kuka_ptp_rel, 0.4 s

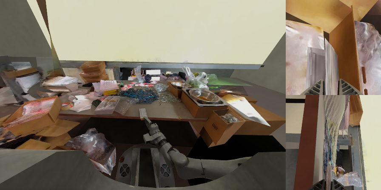R joints -65 -44 -84 -102 -38 -39 -37, 274 6 25, 89 45 1, 0 -1 100, 6. L joints 139 42 -19 -116 -107 -11 50, 25 588 -121, 39 42 -82, 92 -23 32, 18. Base. Camera -236 23 564, 86 0 -51, 0 -100 0

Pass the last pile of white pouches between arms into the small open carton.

R: PTP_REL {A1 0.08, A2 -3.55, A3 -2.01, A4 -4.07, A5 -2.48, A6 1.20, A7 0.76}
R: GRIP(2.9)
L: PTP_REL {A1 9.57, A2 -0.13, A3 -9.91, A4 -8.71, A5 -3.89, A6 1.08, A7 2.46}
L: GRIP(19.8)
